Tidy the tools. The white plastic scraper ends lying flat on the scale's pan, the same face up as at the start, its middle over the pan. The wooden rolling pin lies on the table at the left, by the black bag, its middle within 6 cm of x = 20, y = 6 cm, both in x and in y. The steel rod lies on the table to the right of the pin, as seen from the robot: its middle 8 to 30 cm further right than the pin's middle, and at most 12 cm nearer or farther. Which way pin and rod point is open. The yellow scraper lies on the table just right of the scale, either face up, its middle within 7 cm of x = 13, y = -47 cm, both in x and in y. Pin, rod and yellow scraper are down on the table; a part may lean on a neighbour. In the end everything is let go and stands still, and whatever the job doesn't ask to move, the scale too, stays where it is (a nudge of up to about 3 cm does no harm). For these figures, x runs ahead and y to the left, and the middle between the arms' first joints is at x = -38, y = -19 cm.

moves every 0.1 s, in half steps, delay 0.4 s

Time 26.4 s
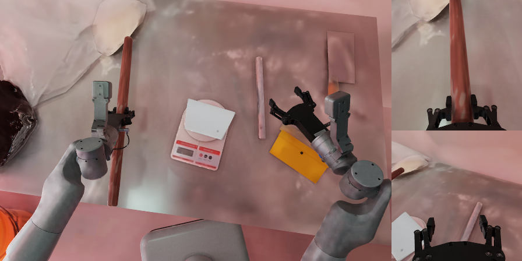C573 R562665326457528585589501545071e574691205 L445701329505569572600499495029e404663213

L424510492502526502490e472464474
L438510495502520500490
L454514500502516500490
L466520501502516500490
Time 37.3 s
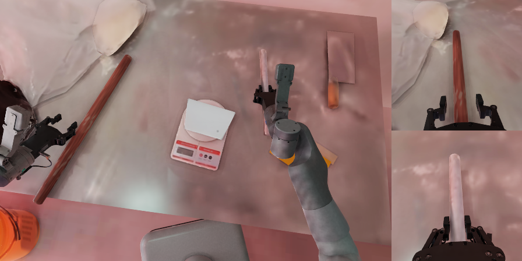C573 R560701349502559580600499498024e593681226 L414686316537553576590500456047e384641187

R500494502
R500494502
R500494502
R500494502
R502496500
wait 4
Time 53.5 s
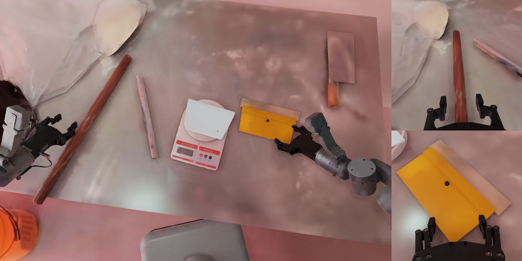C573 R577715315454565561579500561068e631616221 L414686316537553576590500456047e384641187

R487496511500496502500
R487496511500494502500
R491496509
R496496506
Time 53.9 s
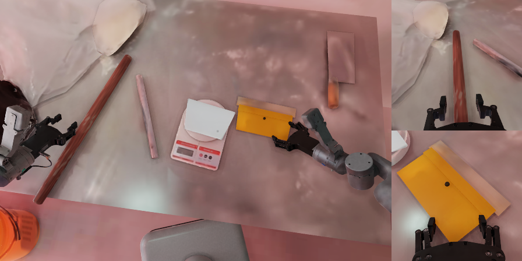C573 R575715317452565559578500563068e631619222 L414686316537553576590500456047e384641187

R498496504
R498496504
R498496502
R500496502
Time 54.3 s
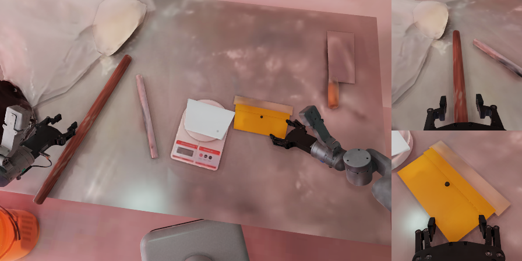C573 R573715319450565558576500565068e631622222 L414686316537553576590500456047e384641187

R500496502
R498496502
R498496502
R498496502
R498496502
R498496502
R500496502
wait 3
R504480494
R509462491
R516444481504500502500
R518432473508500507500
R522426470511500509500
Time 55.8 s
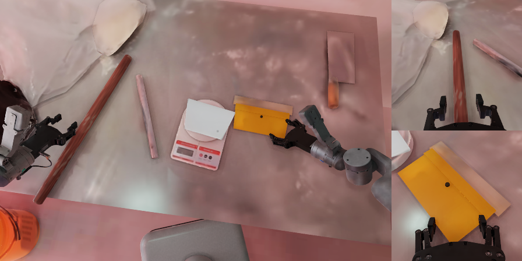C573 R573714319450564558576500565068e631620222 L414686316537553576590500456047e384641187

R522422470515500511500
R520432473513500509500
R518442477509500509500
R509468487506500504500
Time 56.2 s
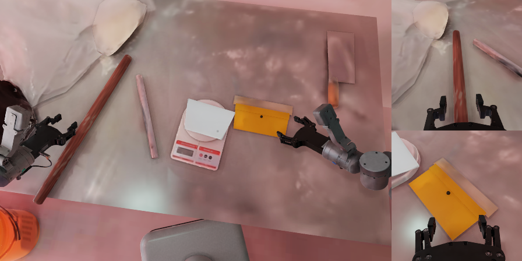C573 R576698316447557563576500565068e630604220 L414686316537553576590500456047e384641187

R504494494
R500502498
R500502498
hold
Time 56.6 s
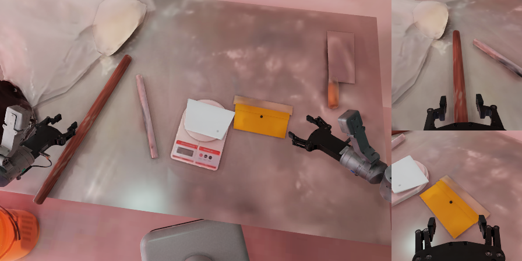C573 R579687312443549567576500565068e627593218 L414686316537553576590500456047e384641187

hold
hold
hold
hold
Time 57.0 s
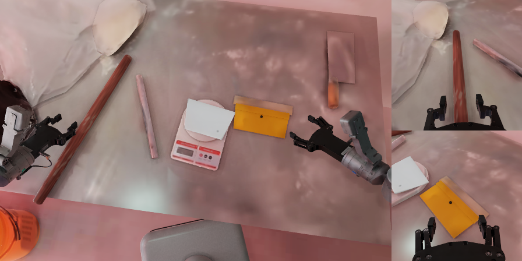C573 R579686312443548567576499565068e627592218 L414686316537553576590500456047e384641187

hold
hold
hold
hold
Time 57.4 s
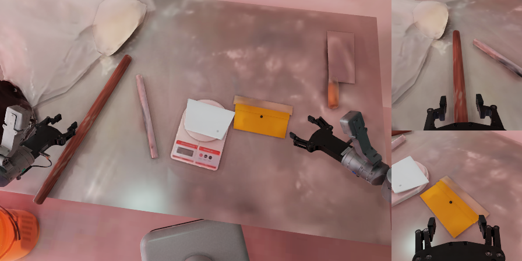C573 R579686312443548567576500565068e627592218 L414686316537553576590500456047e384641187

hold
hold
hold
hold
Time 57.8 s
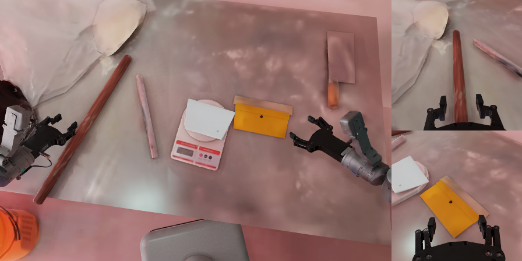C573 R579686312443548567576500565068e627592218 L414686316537553576590500456047e384641187

hold
hold
hold
hold
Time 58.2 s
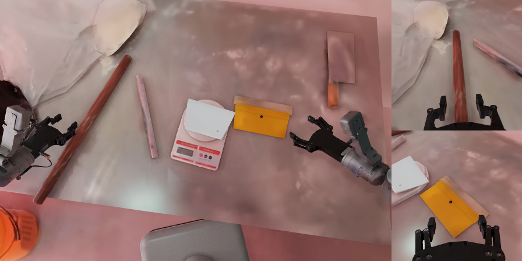C573 R579686312443548567576500565068e627592218 L414686316537553576590500456047e384641187

done
